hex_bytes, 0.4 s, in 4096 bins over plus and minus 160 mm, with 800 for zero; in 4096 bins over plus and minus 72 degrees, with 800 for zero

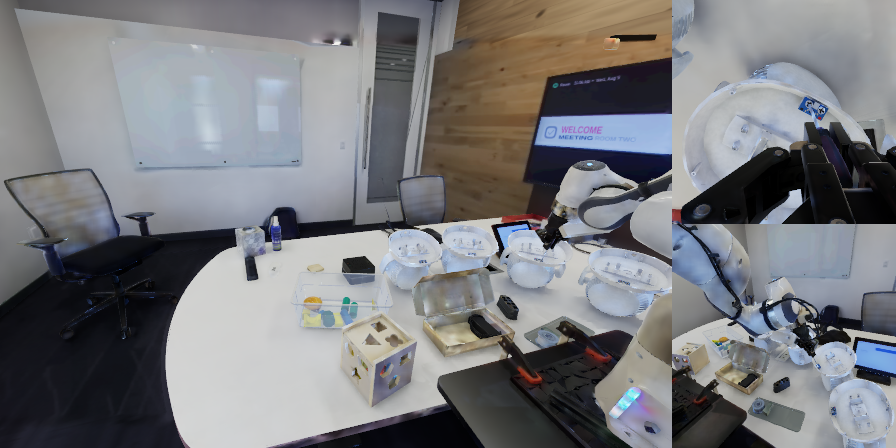R 809 404 923, 20 91 36, -98 19 6, 14. Camera 655, 1 35 94, 100 -3 0

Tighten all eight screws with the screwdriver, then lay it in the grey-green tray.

8038007EE7FE7FB7FEFFF
